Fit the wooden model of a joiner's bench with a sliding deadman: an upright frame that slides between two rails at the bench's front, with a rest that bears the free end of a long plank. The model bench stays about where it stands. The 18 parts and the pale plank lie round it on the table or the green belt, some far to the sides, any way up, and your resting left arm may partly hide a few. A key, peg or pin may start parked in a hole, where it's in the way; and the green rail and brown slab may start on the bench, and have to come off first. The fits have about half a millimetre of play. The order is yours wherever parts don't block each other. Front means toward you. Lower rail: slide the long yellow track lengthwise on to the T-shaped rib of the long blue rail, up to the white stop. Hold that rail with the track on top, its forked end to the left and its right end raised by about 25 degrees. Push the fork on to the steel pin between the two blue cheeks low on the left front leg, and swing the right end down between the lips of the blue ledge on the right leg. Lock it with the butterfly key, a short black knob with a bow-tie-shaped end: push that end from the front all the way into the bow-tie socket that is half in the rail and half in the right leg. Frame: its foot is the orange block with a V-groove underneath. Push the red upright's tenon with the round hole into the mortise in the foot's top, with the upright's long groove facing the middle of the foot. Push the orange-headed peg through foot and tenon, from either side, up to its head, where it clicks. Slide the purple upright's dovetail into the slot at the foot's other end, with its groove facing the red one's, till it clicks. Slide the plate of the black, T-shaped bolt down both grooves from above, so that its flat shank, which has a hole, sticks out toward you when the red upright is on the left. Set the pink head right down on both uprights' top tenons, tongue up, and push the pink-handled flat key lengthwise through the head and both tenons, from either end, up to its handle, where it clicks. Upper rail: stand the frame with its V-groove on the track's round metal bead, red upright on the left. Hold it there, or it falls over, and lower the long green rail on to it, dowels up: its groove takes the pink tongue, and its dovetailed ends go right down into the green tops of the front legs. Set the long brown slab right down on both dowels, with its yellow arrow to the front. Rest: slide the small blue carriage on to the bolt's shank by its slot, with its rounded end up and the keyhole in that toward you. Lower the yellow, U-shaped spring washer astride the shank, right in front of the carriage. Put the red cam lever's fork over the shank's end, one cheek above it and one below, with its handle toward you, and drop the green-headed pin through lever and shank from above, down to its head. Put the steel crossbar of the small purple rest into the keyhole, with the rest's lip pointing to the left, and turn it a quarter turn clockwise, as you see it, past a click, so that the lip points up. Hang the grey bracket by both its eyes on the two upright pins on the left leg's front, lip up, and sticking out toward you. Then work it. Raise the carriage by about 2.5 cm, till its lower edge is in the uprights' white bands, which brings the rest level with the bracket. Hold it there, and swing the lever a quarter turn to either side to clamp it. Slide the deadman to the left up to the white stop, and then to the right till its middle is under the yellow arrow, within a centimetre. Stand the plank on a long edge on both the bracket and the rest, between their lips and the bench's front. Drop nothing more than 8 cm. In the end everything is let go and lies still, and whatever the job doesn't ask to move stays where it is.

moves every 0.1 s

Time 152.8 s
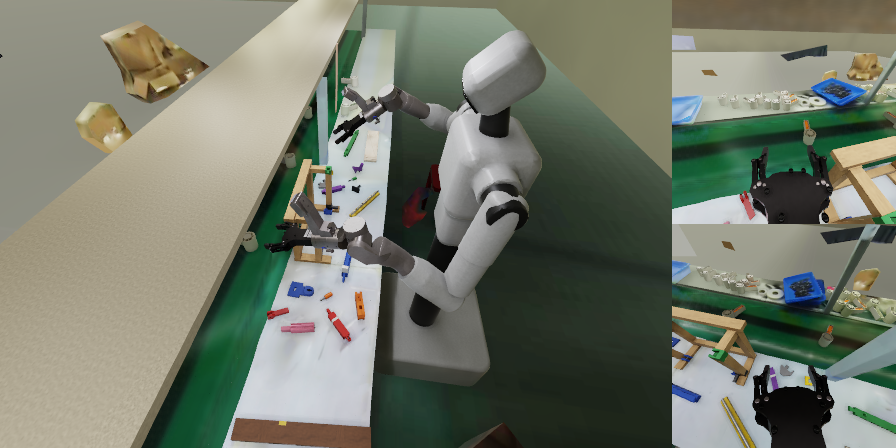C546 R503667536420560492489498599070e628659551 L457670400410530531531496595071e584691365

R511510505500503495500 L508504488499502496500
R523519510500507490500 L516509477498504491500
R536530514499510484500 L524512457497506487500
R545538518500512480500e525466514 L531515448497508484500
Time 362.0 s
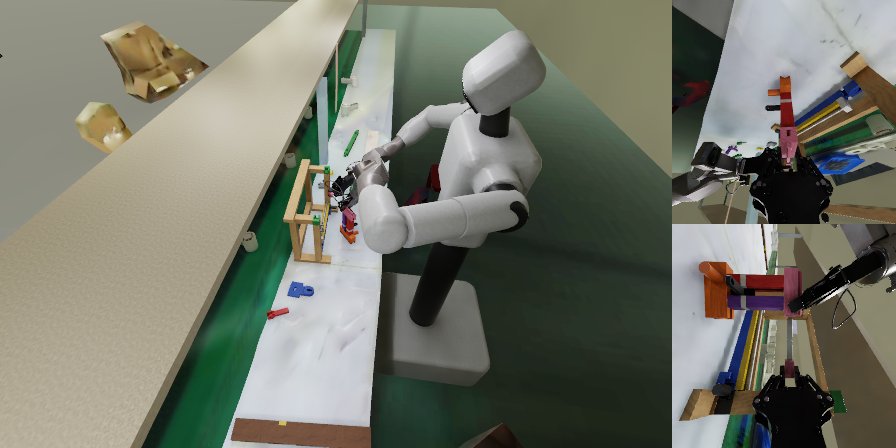C546 R497696481432499427501400500016e604654554 L512697460474587542414499449022e531614355

R502501498
R503502498
R504502496
R505502494
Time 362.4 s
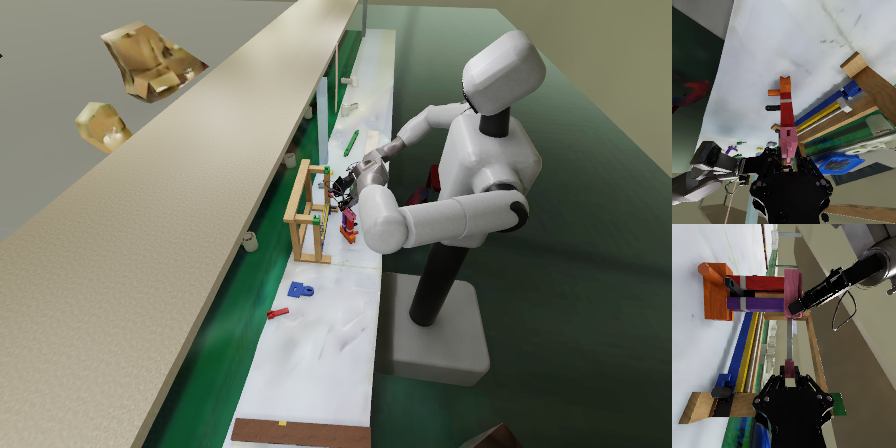C546 R497697480431500427501400499016e604654554 L512697460474587542414499449022e531614355

R506501494
R505500494
R505500494
R505500495
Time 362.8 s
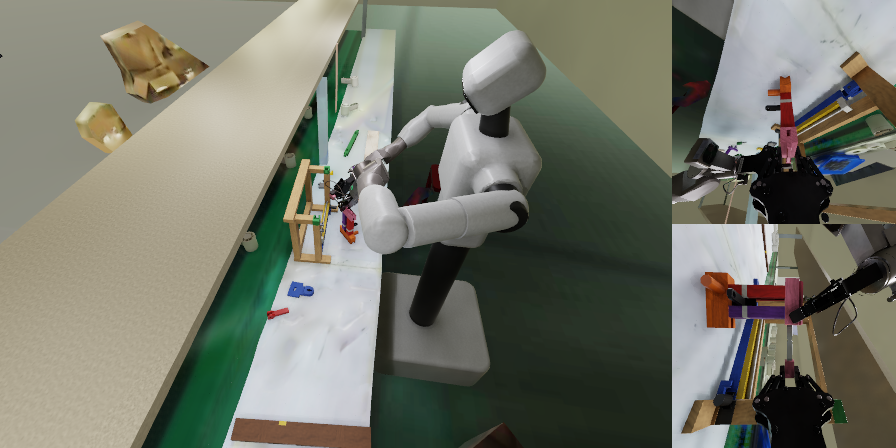C546 R499697477432500427501400499016e605654554 L512697460474587542414499449022e531614355

R505500495
R505500494
R504500494
R504500495
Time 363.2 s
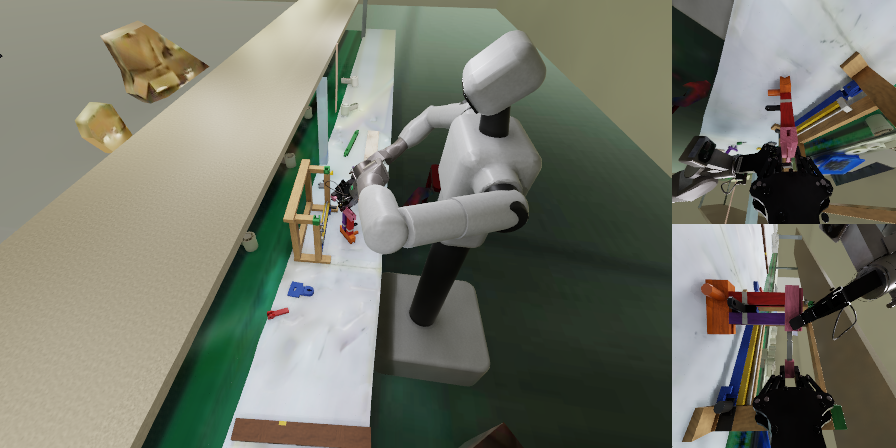C546 R500697475432500427501400499016e605654554 L512697460474587542414499449022e531614355

R505500494
R505500494
R505500494
R506500492
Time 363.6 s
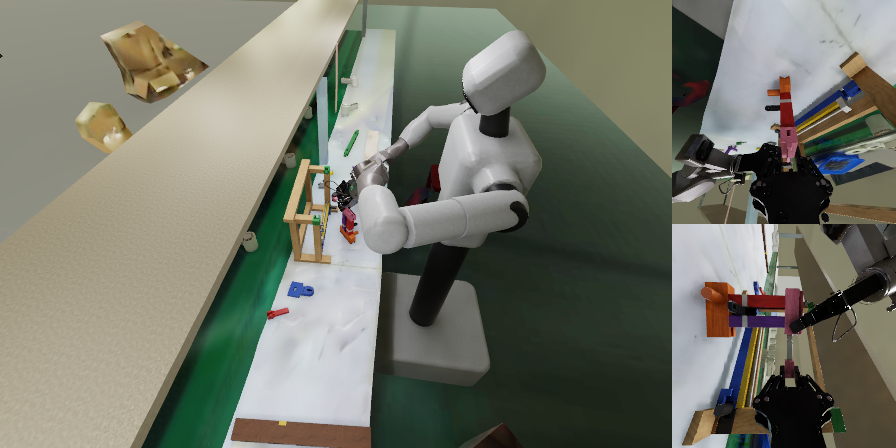C546 R501697474431500428501400499016e606654554 L512697460474587542414499449022e531614355

R500500500500500500490
R500500500
hold
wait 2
R502500497
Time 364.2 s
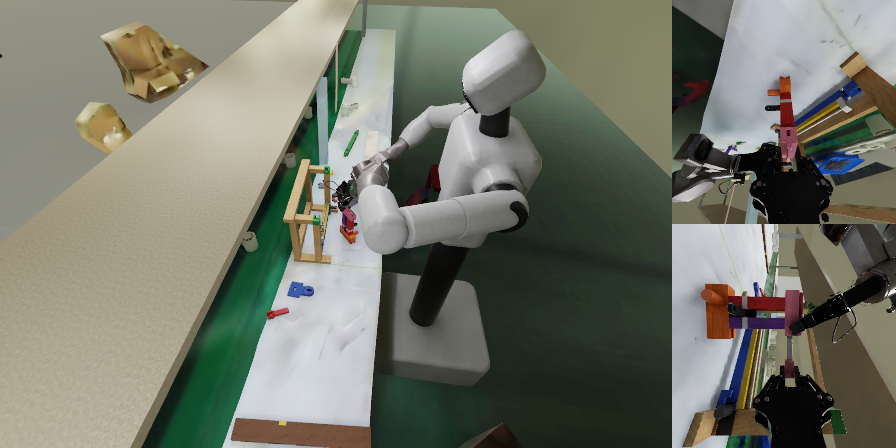C546 R501697473431500428501400499016e606654554 L512697460474587542414499449022e531614355

R504500494
R505500491
R506500491
R507500489
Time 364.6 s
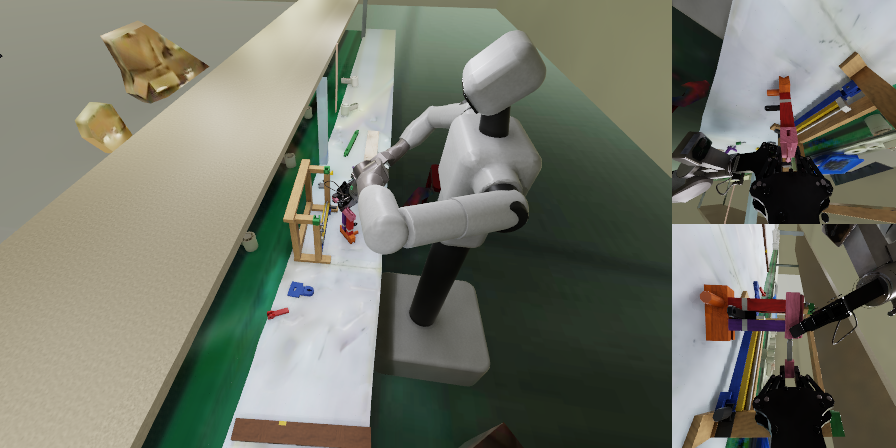C546 R501697473430500429502400498016e606655554 L512697460474587542414499449022e531614355

R508501487
R510501484499497499490
R512501482499497498490
R500500500500500500490
